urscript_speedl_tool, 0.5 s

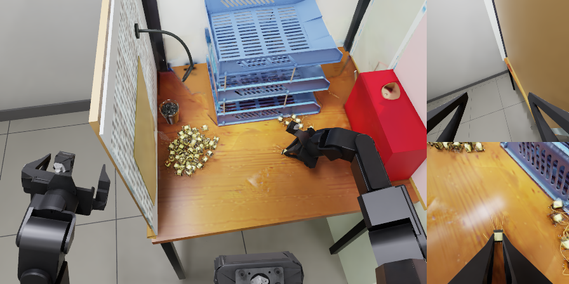R 222 916 504, -58 77 26, 42 0 91, 13. L -270 606 305, -4 36 93, 95 29 -8, 99. Camera 931, 0 86 51, 100 0 0

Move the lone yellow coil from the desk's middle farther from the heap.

speedl(in_tool([0.004, 0.000, -0.045, -0.05, -0.01, 0.06]), a=5) # right
rq_move(255) # right
speedl(in_tool([0.000, 0.000, 0.000, 0.00, 0.00, 0.00]), a=5) # left
rq_move(2) # left
